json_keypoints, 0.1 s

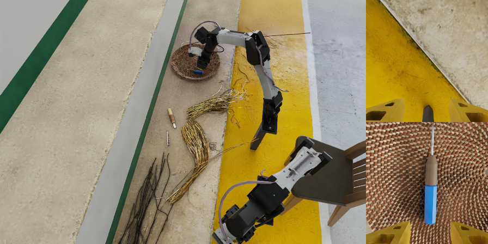R 432 -453 72, 29 1 -96, -1 -100 -1, 32. L 171 447 243, 25 32 -91, 79 -62 0, 35. Camera 292 605 1153, 12 -51 -85, -97 -23 0
{"right": {"points": [398.0, -454.0, 186.7, 432.6, -427.0, 72.1, 432.2, -478.7, 71.5]}, "left": {"points": [140.2, 408.8, 352.1, 192.5, 429.9, 242.6, 148.9, 464.1, 242.4]}}

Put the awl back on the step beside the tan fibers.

{"right": {"points": [402.2, -452.9, 192.1, 437.6, -427.2, 77.4, 437.5, -479.5, 77.6]}, "left": {"points": [140.2, 408.8, 352.2, 192.6, 429.8, 242.7, 148.8, 464.1, 242.5]}}
